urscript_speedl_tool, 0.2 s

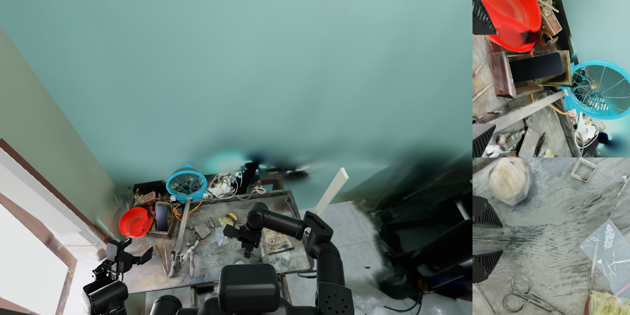R 40 1245 438, 0 100 1, 38 -1 92, 30. L -462 1105 434, 25 59 77, 94 3 -33, 108. Camera 1274, -2 75 66, 100 2 0

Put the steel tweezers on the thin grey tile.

speedl(in_tool([0.000, -0.009, 0.028, 0.02, 0.00, 0.00]), a=5) # right
rq_move(185) # right
speedl(in_tool([0.000, 0.000, 0.000, 0.00, 0.00, 0.00]), a=5) # left
rq_move(0) # left
